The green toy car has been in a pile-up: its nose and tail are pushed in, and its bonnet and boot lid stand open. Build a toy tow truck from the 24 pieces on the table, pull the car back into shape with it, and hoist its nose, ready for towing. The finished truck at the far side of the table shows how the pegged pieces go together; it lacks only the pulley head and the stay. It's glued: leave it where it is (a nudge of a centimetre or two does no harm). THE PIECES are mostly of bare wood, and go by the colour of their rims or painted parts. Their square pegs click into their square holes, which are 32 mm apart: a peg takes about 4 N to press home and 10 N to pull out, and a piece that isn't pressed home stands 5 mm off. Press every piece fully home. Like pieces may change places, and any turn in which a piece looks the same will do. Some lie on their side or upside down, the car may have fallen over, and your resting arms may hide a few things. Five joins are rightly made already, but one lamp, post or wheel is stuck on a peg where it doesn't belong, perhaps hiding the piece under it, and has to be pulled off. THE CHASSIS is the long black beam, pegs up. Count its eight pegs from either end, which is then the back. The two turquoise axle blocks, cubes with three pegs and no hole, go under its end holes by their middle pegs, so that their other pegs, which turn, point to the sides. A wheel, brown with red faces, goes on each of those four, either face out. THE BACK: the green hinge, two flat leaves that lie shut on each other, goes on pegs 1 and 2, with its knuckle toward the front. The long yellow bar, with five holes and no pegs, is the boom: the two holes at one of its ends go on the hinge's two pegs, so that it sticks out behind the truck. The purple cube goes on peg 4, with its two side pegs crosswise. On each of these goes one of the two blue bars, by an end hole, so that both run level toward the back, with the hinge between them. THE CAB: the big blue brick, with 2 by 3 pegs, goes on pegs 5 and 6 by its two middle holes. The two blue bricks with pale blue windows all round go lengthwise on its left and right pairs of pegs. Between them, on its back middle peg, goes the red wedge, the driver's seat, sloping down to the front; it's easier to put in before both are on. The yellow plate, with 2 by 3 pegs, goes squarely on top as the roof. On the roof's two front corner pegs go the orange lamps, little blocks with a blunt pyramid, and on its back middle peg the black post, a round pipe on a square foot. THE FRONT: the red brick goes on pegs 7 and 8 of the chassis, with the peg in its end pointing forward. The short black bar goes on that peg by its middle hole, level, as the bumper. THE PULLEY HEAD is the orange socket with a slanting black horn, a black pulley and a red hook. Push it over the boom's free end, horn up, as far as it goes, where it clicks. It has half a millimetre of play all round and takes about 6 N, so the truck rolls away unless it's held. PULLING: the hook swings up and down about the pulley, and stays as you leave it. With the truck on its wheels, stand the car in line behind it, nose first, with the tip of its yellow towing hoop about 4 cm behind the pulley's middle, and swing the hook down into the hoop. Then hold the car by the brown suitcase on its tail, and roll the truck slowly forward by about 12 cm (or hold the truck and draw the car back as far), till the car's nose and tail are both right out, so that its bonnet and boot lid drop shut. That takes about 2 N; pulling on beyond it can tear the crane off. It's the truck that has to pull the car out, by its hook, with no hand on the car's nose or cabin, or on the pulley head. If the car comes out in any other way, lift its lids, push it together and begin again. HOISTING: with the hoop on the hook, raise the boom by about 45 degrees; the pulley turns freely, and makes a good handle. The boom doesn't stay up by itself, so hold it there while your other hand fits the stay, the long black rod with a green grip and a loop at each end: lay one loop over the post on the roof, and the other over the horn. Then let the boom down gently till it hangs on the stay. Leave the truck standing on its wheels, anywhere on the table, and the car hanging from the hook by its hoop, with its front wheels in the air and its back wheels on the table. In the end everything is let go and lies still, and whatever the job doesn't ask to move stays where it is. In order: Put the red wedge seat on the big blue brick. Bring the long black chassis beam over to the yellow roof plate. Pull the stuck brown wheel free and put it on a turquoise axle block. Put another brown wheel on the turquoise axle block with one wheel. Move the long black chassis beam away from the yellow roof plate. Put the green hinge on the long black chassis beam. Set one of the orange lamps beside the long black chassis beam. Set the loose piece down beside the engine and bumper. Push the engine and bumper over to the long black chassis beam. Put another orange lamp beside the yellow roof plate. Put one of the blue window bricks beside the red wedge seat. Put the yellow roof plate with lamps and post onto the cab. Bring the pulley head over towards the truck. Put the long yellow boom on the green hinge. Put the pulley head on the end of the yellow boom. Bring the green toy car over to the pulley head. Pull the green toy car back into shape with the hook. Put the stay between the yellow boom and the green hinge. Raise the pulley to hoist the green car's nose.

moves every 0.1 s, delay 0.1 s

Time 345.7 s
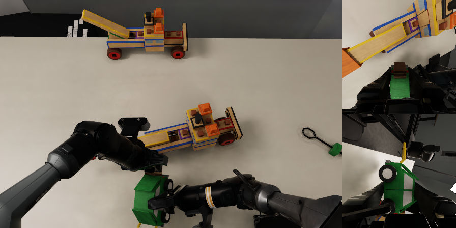C564 R495692280412548497453414480070 L492686302544590496588457480045

L506511501
L503506501
L501503501
L500502501500501500474
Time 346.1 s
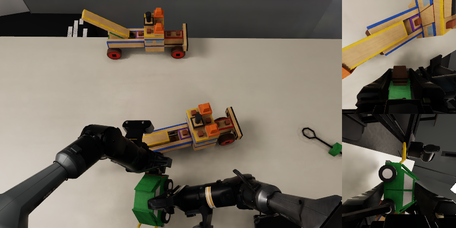C564 R495692280412548497453414480070 L494689302544590497588457480045

L500501500500501500474
L500501500500501500487
L500501500500501500488
L500501500500501500488
hold
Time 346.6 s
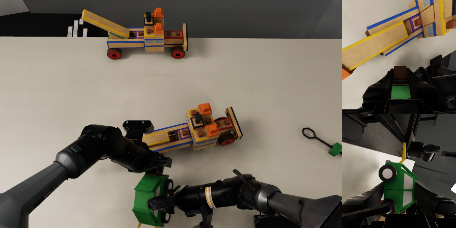C564 R495692280413548497453414480070 L494690302544590497588456480032

hold
hold
hold
hold
R500500500500500500515
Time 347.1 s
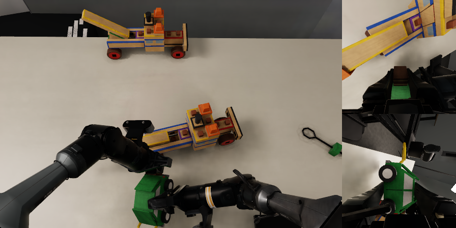C564 R495692280413549497453414480070 L494690302544590497588456480032

R499500501500500500515
R499500501500500500510
R501504500
R514497502 L494497501499497500490
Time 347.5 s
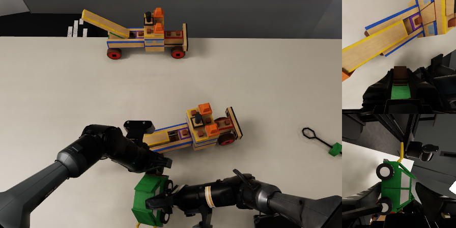C564 R495691280412547497454413479083 L494690302544590496587457478032

R525489504 L488495502499495500490
R520485511503501497500 L474492501499491501490
R510485516506501495500 L461489501498487502490
R497483529511503493500 L447486499497482503490
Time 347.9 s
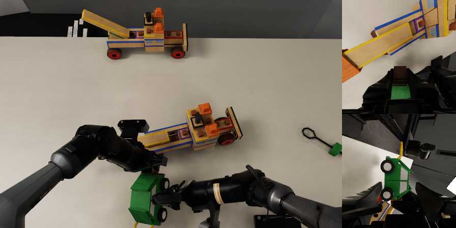C564 R499686282412547498455414477083 L490689303544590498589457483032

R490480543515506492500 L438485496496479504490
R483482550518508492500 L430487491495475505490
R478484551519509493500 L426490487495472505490
R469483557522511494460 L426496484493469506490
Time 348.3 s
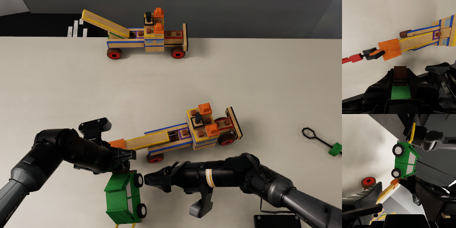C564 R493677295414550511450421464083 L469685302540592506591460507032

R462481563525513494460 L428501484492466506490
R455478566527516493460 L430508485491462506490
R451476565526519492460 L430512486490458506490
R447482555524521487468 L433516487489456505490
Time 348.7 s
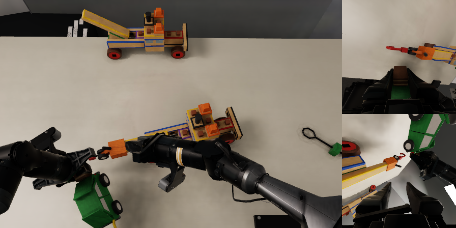C564 R478668315419546535442436450029 L445686298531594512583467546032

R444487545522523484485 L435518487489456504490
R446504519516522479500 L437517486489456503490
R449517498511520474500 L437516485489455502490
R461534475504515471500 L432512492489455502490
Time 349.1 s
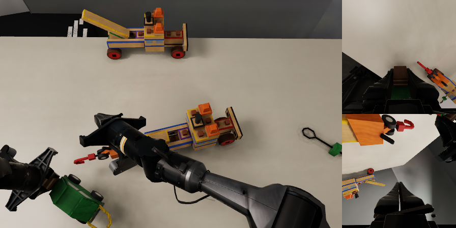C564 R456663326436545562423458451001 L424691293521597513550478584032

R471546460498512471500 L426509499490455502490
R484551463497509478500 L422504506491458503490
R493552472499508484500 L421502508491462504490
R501546488500506490500 L431505506492468504490
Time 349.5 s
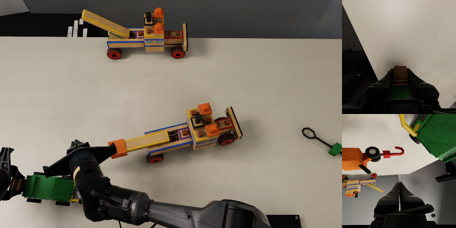C564 R443676312456560567411481459001 L400695293515598509504490599032

R504539499501505494500 L442509503492472503490
R505522505502504497500 L471513502494482502490
R506512506503503497500 L494516503497490502490
R506507505503502497500 L503511503499496502490
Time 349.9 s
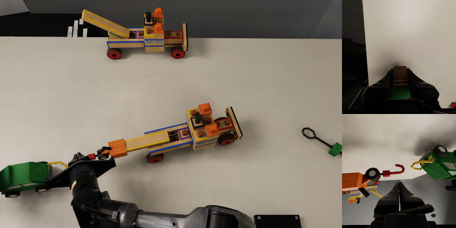C564 R442686309461562568409484462001 L385698294510599505477497597032

R506505504502501497500 L503506501
R506506504502501497500 L500502500
R506506504502501497500
R505504503502501497500
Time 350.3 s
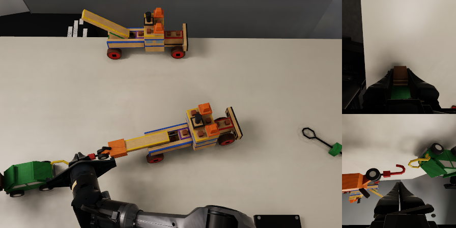C564 R443687309462562569409485462001 L386700295510599505475498597032

R503503503
R502502502
R502502501
hold
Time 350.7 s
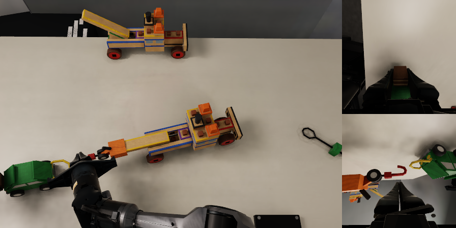C564 R443688309462562569408486462001 L386700295510599505474498597032

hold
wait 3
R500501500499500501500 L504500502
R500502500 L508500504500500501490
L511500506499500502490
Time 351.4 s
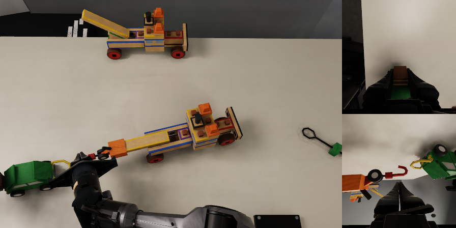C564 R444688310463562569408487463001 L387701295510599504474498597032

L512499506499500503490
L517499507
L523499507
L527499508
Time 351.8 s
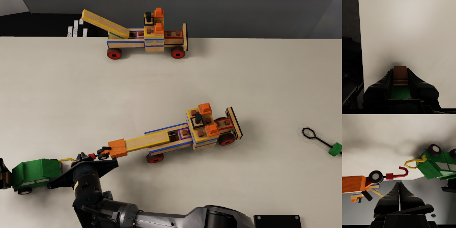C564 R444689310464562569408487463001 L392701297507600503475499597032

L528498508
L518501506501499498490
L509504503502499495490
L503507502503499493490
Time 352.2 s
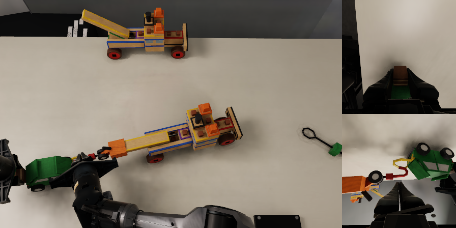C564 R444689310463562569408487463001 L400701299508600502475500597032

L502508502503499492490
L503510502503500491490
L503510502503500491490
R501506500 L502507501502500494490
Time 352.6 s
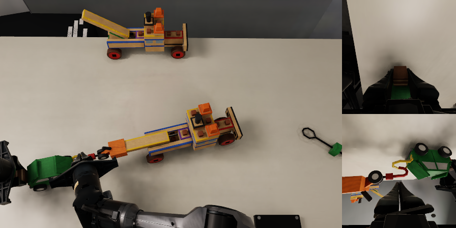C564 R444689310463562569408487463001 L400704299515599505474499597032

R501512500 L502503501501500496490
R501517500 L502501501
R501519501 L502501501
R500518500
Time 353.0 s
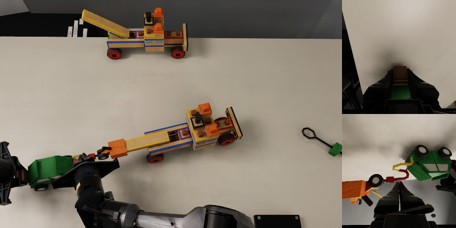C564 R444692310463562569408486463001 L400705300517598506475499597032

R500515500
R500511500
R500510500
R500509500
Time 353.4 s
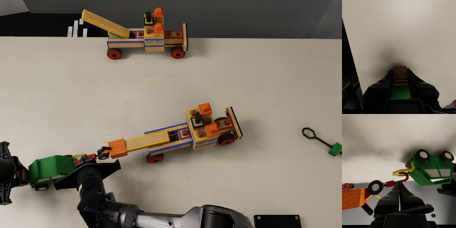C564 R444695310463562569408485463001 L400705300519598506474499597032

R501508500
R501506500
R501505500
R500505500
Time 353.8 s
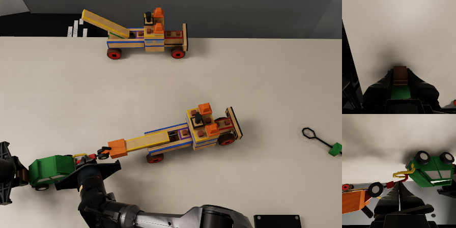C564 R444696310462562569408485463001 L400705300519598507474498597032

R500505500
R500504500
R500502500
hold
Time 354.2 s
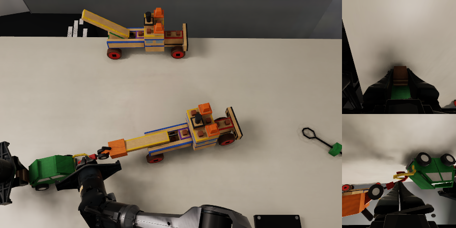C564 R445697310463562569408486463001 L400705300519598506474499597032

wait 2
R501489498498501501500
R502479496496501502500
R503480483485502509500
R505482473474504515500
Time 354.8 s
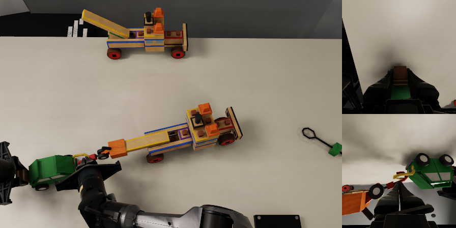C564 R445696309463564567408484464001 L400705300519598506474499597032

R505485463466506521500
R504488458463507524500
R503483458463509527540
R502477460463511528540
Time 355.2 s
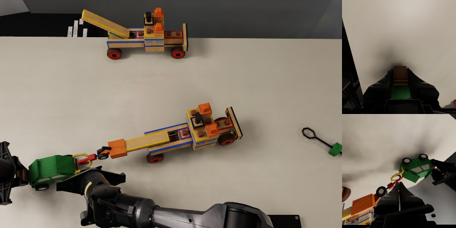C564 R447691298453575546412456482008 L400705300519598506474499597032

R502469467465514530540
R502464473466517530540
R505460481467520531531
R507457488468521531514
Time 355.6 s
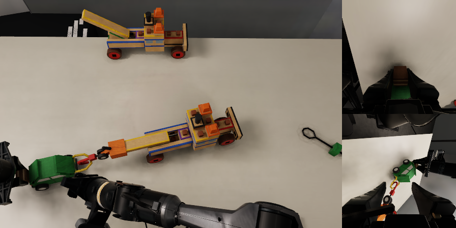C564 R449683288436572527429431516069 L400705300519598506474499597032

R512456497469524531500
R515456504470526530500
R521460513472529529500
R527463518473531528500
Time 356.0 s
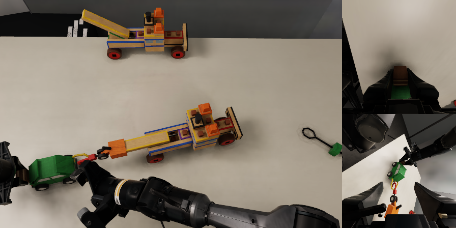C564 R453671287423558525462426556077 L400705300519598506474499597032

R534469524474533527500
R537474526475532525500
R528481521483525517500
R535488523484527515500
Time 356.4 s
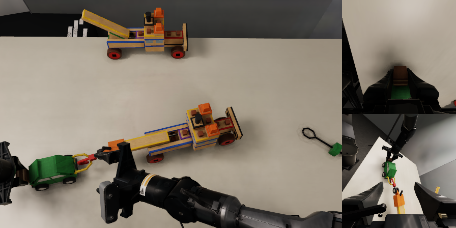C564 R463662293419546537504441581077 L400705300519598506474499597032

R546493526482531515500
R560501530478536517500
R567507531478538517500
R573516528478540516500
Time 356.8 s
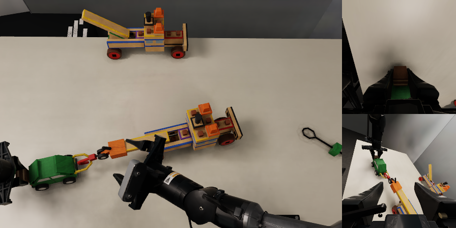C564 R478661302429543555540461583077 L400705300519598506474499597032

R577522524479540515500
R580529519481540513500
R580533515483539512500
R576535511488536511500
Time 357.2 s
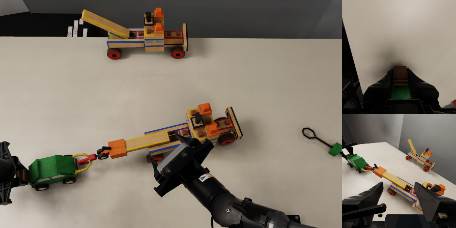C564 R503669309451549572577485562077 L400705300519598506474499597032

R573535509491534511500
R557529510495527510500
R542524512499520508500
R521517514501511505500
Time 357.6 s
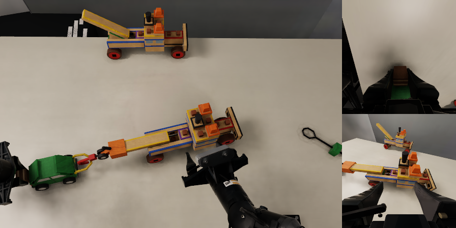C564 R525681313474553581595499531077 L400705300519598506474499597032

R507516515501505502500
R501509510
R500504505
R501501502
